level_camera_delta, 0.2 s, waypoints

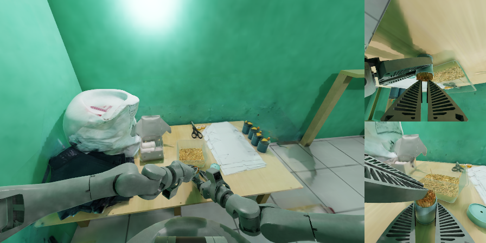R 71 648 496, -42 44 79, 89 0 47, 48. L 59 592 491, 46 60 65, -81 0 58, 12. Base. Camera 678, 0 54 84, 100 0 0

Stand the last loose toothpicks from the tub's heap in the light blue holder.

R501500501500500499515 L500495496500500500501 B500500501
